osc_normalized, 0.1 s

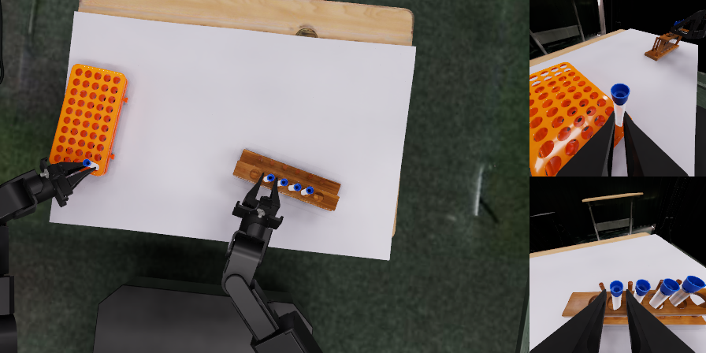R 512 -129 101, 92 -17 -34, -21 -97 -8, 27. L 495 267 69, 51 -74 -43, -81 -58 5, 11. Camera 469 -128 1507, 4 1 -100, 12 -99 0

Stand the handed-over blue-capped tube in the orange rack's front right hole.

[0.002, 0.000, 0.001, 0.000, 0.000, 0.000, 0.88, 0.000, 0.003, 0.002, 0.000, 0.000, 0.000, 0.44]
